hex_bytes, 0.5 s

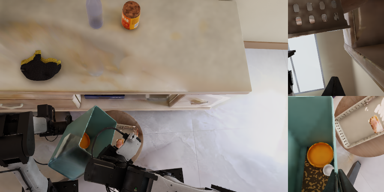R -10 760 13, -24 86 45, 73 46 -50, 3. L -113 974 119, 96 25 14, -11 -13 98, 0. Camera 1211, 14 96 26, 99 -14 0

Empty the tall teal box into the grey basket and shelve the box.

7FE7F87FB80E7FF805FFF7FA8018008017F87EAFFF
